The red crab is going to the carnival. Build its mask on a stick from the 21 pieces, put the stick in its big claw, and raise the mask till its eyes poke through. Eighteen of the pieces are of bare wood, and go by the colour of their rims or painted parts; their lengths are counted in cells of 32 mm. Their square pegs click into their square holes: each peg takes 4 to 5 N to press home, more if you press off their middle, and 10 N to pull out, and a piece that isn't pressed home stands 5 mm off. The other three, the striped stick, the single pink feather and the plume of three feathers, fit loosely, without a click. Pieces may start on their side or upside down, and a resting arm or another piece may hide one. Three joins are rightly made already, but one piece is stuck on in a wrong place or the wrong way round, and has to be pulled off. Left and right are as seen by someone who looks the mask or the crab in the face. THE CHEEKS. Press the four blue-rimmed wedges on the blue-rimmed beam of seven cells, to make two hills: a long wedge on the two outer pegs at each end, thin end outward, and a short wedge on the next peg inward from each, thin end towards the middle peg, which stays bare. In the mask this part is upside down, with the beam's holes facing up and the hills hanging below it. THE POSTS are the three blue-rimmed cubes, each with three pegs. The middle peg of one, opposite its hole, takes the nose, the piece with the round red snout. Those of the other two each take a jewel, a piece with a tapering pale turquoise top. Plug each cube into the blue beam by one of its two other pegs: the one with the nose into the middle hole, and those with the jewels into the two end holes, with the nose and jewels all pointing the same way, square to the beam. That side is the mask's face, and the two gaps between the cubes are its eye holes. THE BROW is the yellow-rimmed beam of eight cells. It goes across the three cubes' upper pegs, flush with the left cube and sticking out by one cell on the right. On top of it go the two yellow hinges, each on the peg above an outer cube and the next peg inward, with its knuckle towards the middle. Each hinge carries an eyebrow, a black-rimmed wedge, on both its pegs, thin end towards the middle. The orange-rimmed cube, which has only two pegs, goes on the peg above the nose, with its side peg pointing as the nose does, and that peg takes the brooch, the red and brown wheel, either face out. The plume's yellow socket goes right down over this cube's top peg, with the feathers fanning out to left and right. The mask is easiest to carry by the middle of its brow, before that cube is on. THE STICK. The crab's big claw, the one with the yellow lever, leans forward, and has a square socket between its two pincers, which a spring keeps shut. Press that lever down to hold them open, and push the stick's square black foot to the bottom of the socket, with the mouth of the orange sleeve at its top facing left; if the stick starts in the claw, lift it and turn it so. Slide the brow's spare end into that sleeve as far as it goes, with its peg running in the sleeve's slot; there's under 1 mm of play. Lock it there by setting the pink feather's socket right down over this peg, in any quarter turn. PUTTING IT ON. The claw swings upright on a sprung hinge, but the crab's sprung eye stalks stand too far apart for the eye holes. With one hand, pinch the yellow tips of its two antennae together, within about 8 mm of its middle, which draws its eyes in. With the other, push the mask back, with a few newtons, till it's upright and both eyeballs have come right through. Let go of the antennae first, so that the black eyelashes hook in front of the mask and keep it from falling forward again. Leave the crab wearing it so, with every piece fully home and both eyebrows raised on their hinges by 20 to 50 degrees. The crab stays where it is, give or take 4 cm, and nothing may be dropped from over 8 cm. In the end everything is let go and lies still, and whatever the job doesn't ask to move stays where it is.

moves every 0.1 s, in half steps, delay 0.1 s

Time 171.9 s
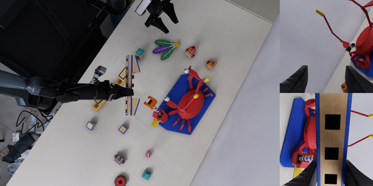C578 R494680292594532511533407485031 L531670348557512419450584478052

R494520581511454487490 L436506452504540478500
R481524583514454492490 L430512457503542480500
R473526583516454496490 L425514460502544482500
R469526574516458498490 L418516465503546483500
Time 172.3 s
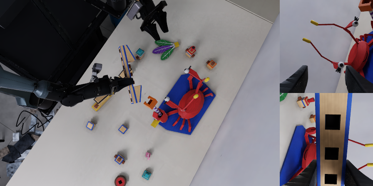C578 R493682302591525531531406487031 L521672342540509409456589490052

R469524564516464501490 L416518469502546486500
R475518545511474502490 L412520477502546489500
R482514530507482503490 L408522482500546493500
R487512517505490504490 L436514489499532496500
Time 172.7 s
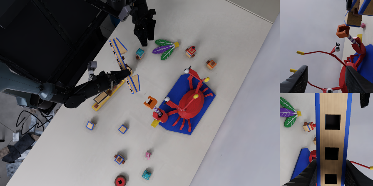C578 R490684311585521549531406486031 L506676336512509401463593503052

R491512511505494504490 L439512494500530497500
R491512509502496503490 L440512499500530497500
R493512507502496503490 L440514499500530500500
R493512507502496503490 L447512499500526503500
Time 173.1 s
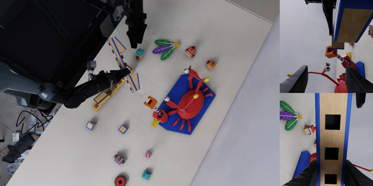C578 R489684311584521549532406486031 L497677336497509400466593509052

R493512507502496503490 L456510497500520503500
R493512507502496503490 L463508497500516500500
R493512507502496503490 L470506499500514500500
R493510507 L477506499500512500500
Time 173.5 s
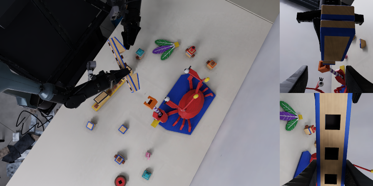C578 R489684312584522550532406486031 L490679335485509402467593513052

R496506505 L482504496498508501500
R498504504 L484502492498506501500
L486502488
L493500490500502503500
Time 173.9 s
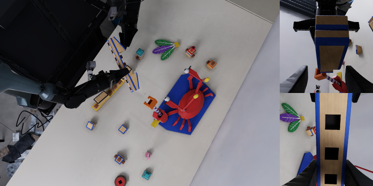C578 R489685312583522551533407486031 L486680334480509402467593515052

L500500490
L504500492
L507496493
L508496494
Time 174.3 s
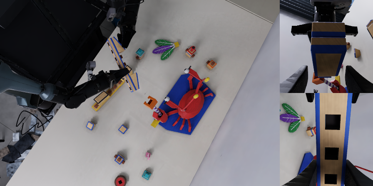C578 R489685312583522551533407486031 L485680334478509403467593516052

L509496496
L509496496
L509498496
L509498496
L509496496
L509496496
L509498496
L509496496
L509496496
L509496496
L509496496
L507498490
L504500482
L501502470
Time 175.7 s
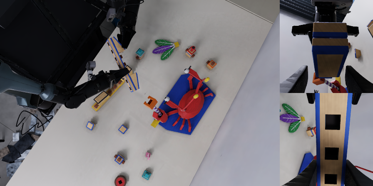C578 R489685312583522551533407486031 L485680333478509403467593516052

L499502461497496500500
L502502469
L505500472
L503500473
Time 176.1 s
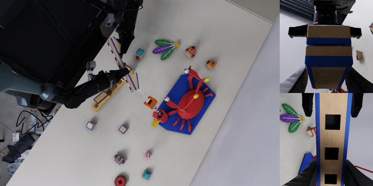C578 R489685312583522551533407486031 L483681328478508403466593515052

L503502473498496501500
L504502478
L503500480
L502498482
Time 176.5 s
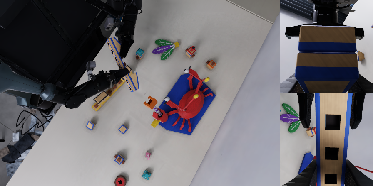C578 R489685312583522551533407486031 L483682324479507403466593514052

L500498480
L502500486
L503500488
L503498490
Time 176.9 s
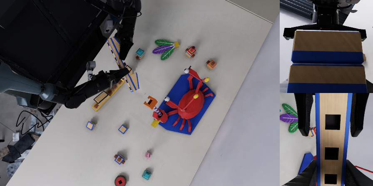C578 R489685312583522551533407486031 L482682322479507403466593514052

L504498492
L504498495
L505498496500498500460
L505498496500498500460
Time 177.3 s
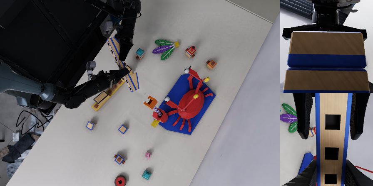C578 R489685312583522551533407486031 L482682321479507402466593514044

L505498496500498500463
L503500498500500500469
L503500498500500500469
L503500498500500500469
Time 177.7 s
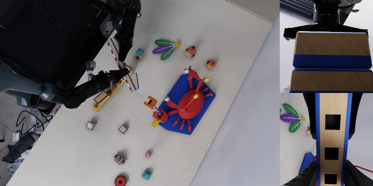C578 R488686312583522551534407486031 L482682321479507402466593514031

L503498498
L503498498
L503498498
L503500498
L503498498
L503498498
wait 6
R500498500500500500516
R500498500500500500516
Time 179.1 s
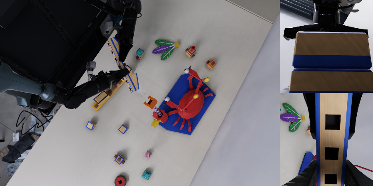C578 R489686312583522551534407486032 L482682321479507403466593514031

R500498500500500500513
hold
R499506498 L498496501
R499506498 L498496501
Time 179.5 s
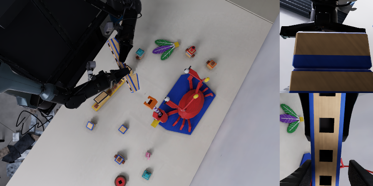C578 R489685312583521551533407485046 L483683320479508403466593515031

R499504498 L498496501
R494504495 L498496501
R490504493 L500496500
R475500486 L501496502
R461500476 L498496501
R454500474 L498496501
R458500479 L498496501
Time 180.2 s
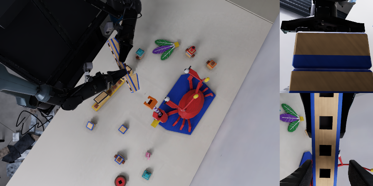C578 R485684310584521551533407485046 L483682320479508403466593515031

R463500482
R470502485
R473504487
R483508493
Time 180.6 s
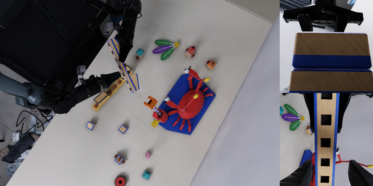C578 R480682307584521551532406485046 L483682320479508403466593515031

R483508493498500504500
R481506491
R479506491
R479506491
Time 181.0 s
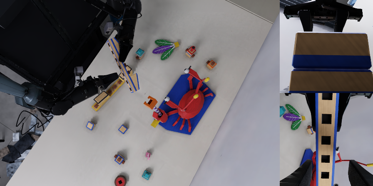C578 R478681306583521551532406486046 L483682320479508403466593515031

R483508493
R489508495
R493510497
R493510497
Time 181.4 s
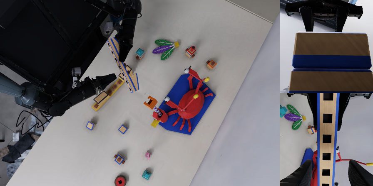C578 R477681305583521551533407486046 L483682320479507403466593514031

R493508497
R493510497
R493510497
R496510498
R496510498
R496508498
R496508498
R496510498
R496510498
R494510499
R496510495 L503500500500498500490
R499512491497504502500 L506502498500496503490
R509516471492512503500 L524500492503488508490
R519520454487520507500 L542500487505480514490
R529528430483530507500 L562502483510472520490
R534532414480538510500 L575502478510468525490
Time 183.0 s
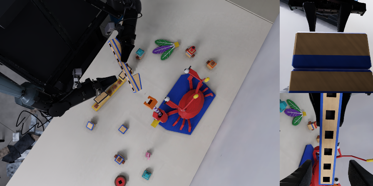C578 R478682302585523547533406487046 L486682320484508402461591514031

R526528427484530509500 L562500483507474520490
R524532424484532512500 L561500486508472521490
R522536418483534514500 L566504485508470524490
R517532428485528513500 L555504488507476520490
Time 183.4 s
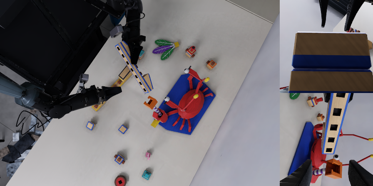C578 R483685290591530528534406490046 L496683317499512401447584510031

R513536422486530515500 L556502489506474523490
R508540415486534518500 L562504490507472527490
R506536429487528517500 L551506493506476523490
R501538426487530519500 L554506496505474524490
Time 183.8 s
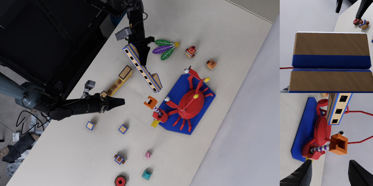C578 R485688280592536513537408491046 L504682316510515402437578505031

R496542419486532522500 L558506495504472526490
R494538433490526520500 L548504495504478522490
R487544428490528524505 L550506498504476526490
R481548422490532527505 L553510499505474531490
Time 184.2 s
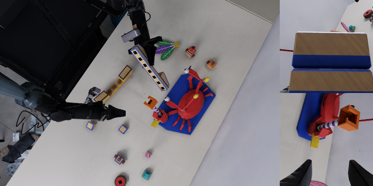C578 R485692270590544498543410491047 L511683316520518404428569498031

R483540438492526523500 L542510500505478524490
R476544439494526526500 L543510501503478525490
R469550433495528531500 L546512502502474530490
R459558429495532538500 L551512503501470536490
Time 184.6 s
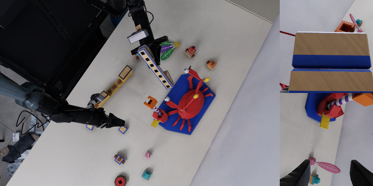C578 R482697260582554482552416487050 L518683317530523407419557488031

R450562430498532541500 L552514504502468540490
R442564440502530543500 L549516507500470542490
R438564448503530545500 L545518507500470542490
R432562460508528546500 L540518508500472542490
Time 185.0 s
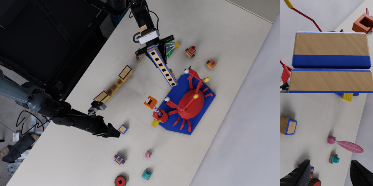C578 R475705250566569469566428478050 L526685318540530413412538473031

R429560470511526546500 L537518508499472543490
R426560486514520547500 L532518507498472541490
R426558496518518546500 L527518507496472542490
R424554508521516546500 L523518508496474542490
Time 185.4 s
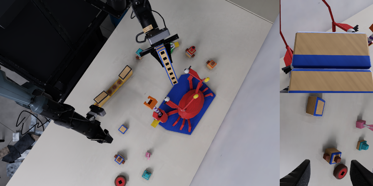C578 R466712247545583467576445465050 L531687320545538419411517458031

R424550518525514546500 L520518508497474544490
R425544529528510546500 L516518506497476544490
R426540538532506544500 L512518503497476544490
R431534547535504542500 L510518503494476543490
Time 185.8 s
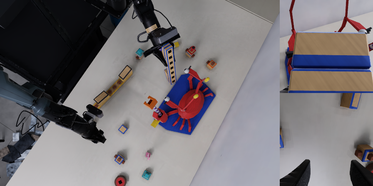C578 R457717250527593475581464454050 L533689321547545424416497446031

R435530554536502540500 L504518502496478542490
R442522554535500534500 L501516502496480542490
R450516551531500529500 L497516500496476540490
R463512534521498522500 L499512498497484527490
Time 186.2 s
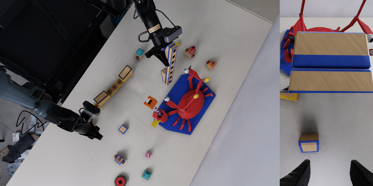C578 R449720258509599493584489448050 L534691322546554429429474434031

R474510519513498515500 L498510497501492514490
R480508510508498511500 L499508496502498506490
R483508507504498509500 L499506496
R483508507504498509500 L499504496
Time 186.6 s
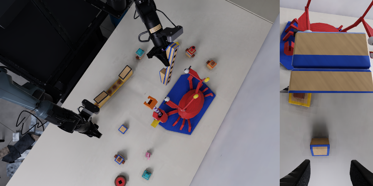C578 R448720260506600496585493447050 L534691322546555430434469432031

R483508507504498509500 L499504496
R483508507504498509500 L499504496
R483508507504498509500 L499504496
R483508507504498509500 L499504496
R483508507504498509500 L499504496
R483508507504498509500 L499504496
R486506505505498506500
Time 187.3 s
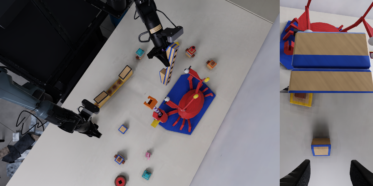C578 R447721260505600497585494447050 L534692322545556431434469431031

R490504503
R494504502
R496502501
R496502501
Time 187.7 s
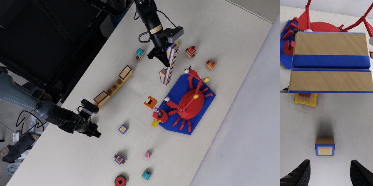C578 R446721260503600498585496448050 L534692322545557431434469431031

R496502501
R496502501
R496502501
R497502502
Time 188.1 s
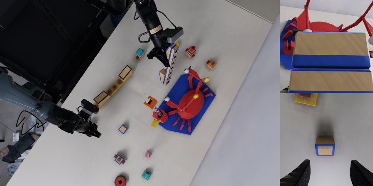C578 R446721260503600498585496448050 L534692322545557431434469432031

R497502502
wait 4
L501502502500498503490
L503504500499492513490
L504508499498488521490
L503512498497482530490
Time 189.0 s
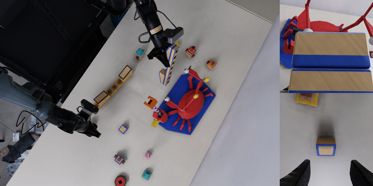C578 R446721260503600498585497448050 L534692322544559432438466430031

L503516498496478535490
L500518497495476541490
L499518496494476543490
L494518495494476543490
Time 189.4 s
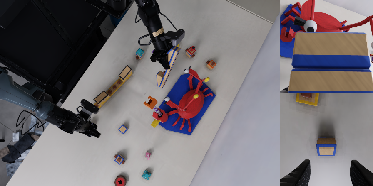C578 R446721260503600498585497448050 L533694320540565435451455425031

L494518495495476545490
L491518494494476546490
L487518492494476546490
L483520493495478548490
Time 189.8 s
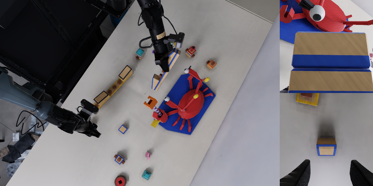C578 R446721260503600498585497448050 L531697318531572437473444422031

L480522492497480547490
L475526493498480548490
L473530493499482547490
L469532495501482549490
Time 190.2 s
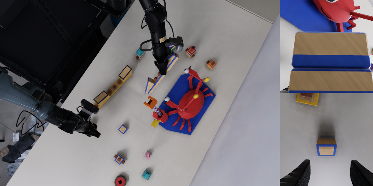C578 R446721260503600498585497448050 L527701316517577439498438421031

L468536496503482549490
L464536498503482549490
L463538500503484549490
L461540501506484550490
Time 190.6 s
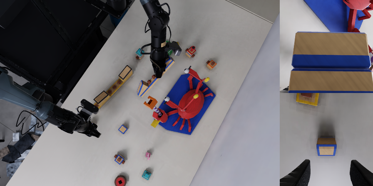C578 R446721260503600498585497448050 L521707314503581441518441421031

L458540500506484550490
L457538502506484550490
L457536502507484551490
L456534504509484550490
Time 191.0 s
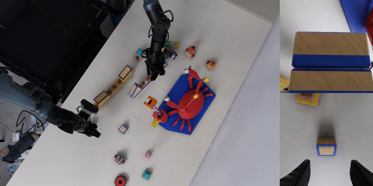C578 R446721260503600498585497448050 L515713314488581443538451422031

L454534504509486550490
L454530504509486550490
L455528503507484551490
L455524503507484551490
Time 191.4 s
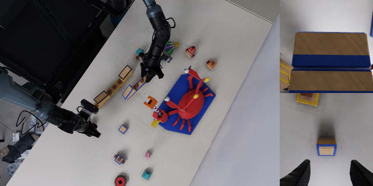C578 R446721260503600498585497448050 L508719313472579445555466424031

L455520503509484553490
L456520504510484552490
L459518505509484550490
L469512505507488537490
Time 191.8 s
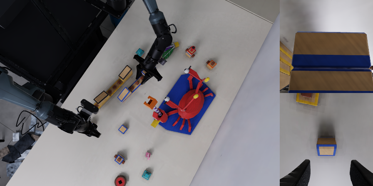C578 R446721260503600498585497448050 L502723312458572445567484428031

L477512506505492528490
L481516508504494522490
L484516509504494519490
L485514511503496518490
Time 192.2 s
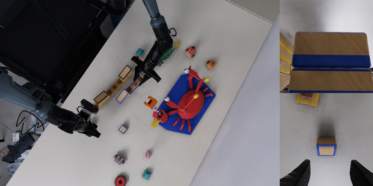C578 R446721260503600498585497448050 L499726311453568444573494432031

L488514511502498513490
L489514513501498512490
L489514513501500512490
L491510511501500509490
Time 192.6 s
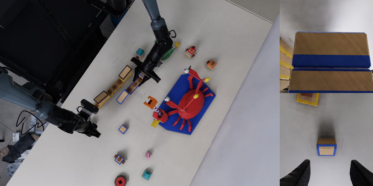C578 R446721260503600498585497448050 L499728311452567443574496433031

L491506511501500509490
L491500511501500509490
L491500511501500509490
L491500511501500509490
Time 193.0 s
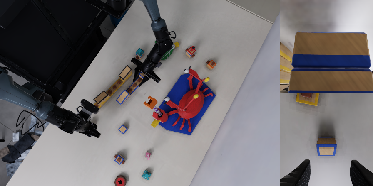C578 R446721260503600498585497448050 L499729311451567443574497433031

L491498511501500509490
L491498511501500509490
L490498510501500509490
L490498510501500509490
L490498510501500509490
L490498510500500507490
L490498510500500507490
L491498509500500507490
L493498507502500506490
L493498507
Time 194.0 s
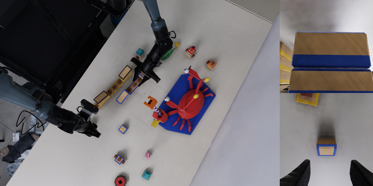C578 R446721260503600498585497448050 L499729312451566443574498433031

L494498509
L493498507
L493498507
L494498509
L494498509
L493498507
L493498507
L495498506
L497500502500500503490
L498500501
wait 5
L497506502503502500490
L494516505506502498490
L493524507506504495490
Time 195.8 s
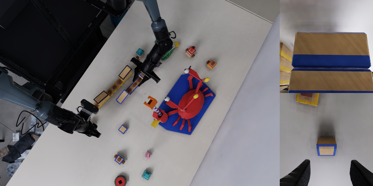C578 R446721260503600498585497448050 L499730312450566444574499433031

L497528510508502494490
L496530508510502493490
L493526507508504494490
L494522505506502495490
